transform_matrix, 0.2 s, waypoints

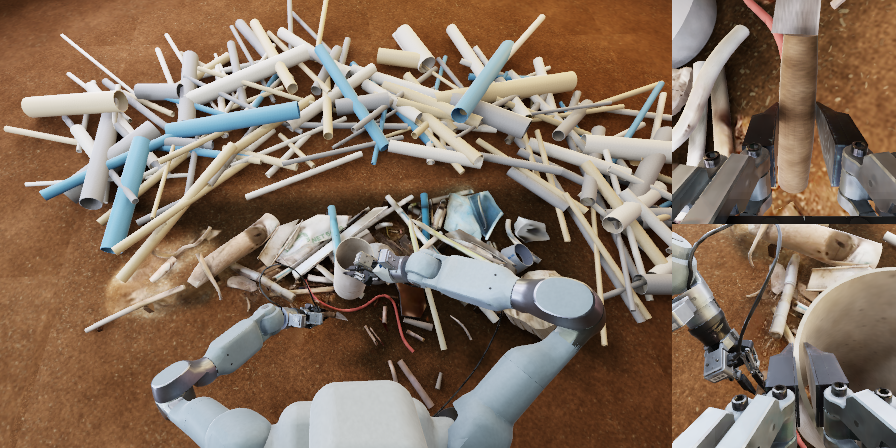R 470 -16 441, 24 68 -69, 94 -34 -1, 8. L 411 53 115, 21 -65 -73, -94 8 -34, 23. Camera 72 42 1576, 45 -3 -89, -5 -100 1
right matrix: 0.238 0.941 0.238 0.470 0.650 -0.337 0.681 -0.016 0.722 -0.007 -0.692 0.441; gripper: 0.008
left matrix: -0.278 -0.938 0.207 0.411 -0.756 0.080 -0.650 0.053 0.593 -0.337 -0.731 0.115; gripper: 0.023

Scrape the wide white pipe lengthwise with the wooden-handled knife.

right matrix: 0.262 0.925 0.274 0.505 0.645 -0.379 0.664 -0.049 0.718 0.003 -0.696 0.451; gripper: 0.000
left matrix: -0.305 -0.939 0.155 0.374 -0.812 0.172 -0.557 0.051 0.497 -0.296 -0.816 0.099; gripper: 0.000
